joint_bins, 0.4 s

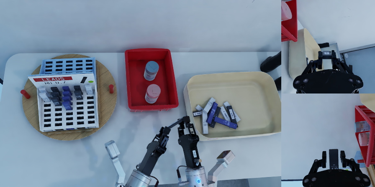R joints 8 17 -55 -104 113 -47 10, 469 -6 171, 98 15 10, 7 17 -98, 31. L joints -37 54 81 -120 -126 -38 -10, 439 61 179, 86 -51 3, -15 -21 97, 19. Camera 300 203 868, 35 -10 -93, -3 -99 10

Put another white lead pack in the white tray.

111 157 125 102 115 129 120 112 115 167 124 109 126 152 150 25
